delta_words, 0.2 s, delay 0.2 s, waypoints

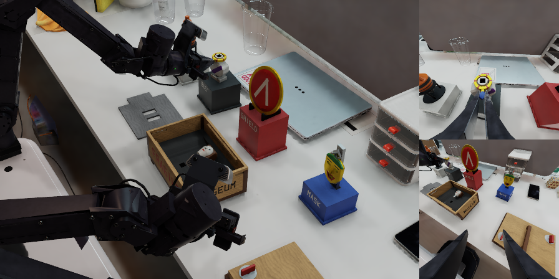R 10 690 605, 44 53 72, 85 0 -52, 59. L -3 747 1151, 75 32 58, 61 0 -79, 11. Camera 890, 0 66 75, 100 0 0

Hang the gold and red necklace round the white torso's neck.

R down 1 near 1 tipaway 0 open 1 L down 1 tipnear 1 open 13
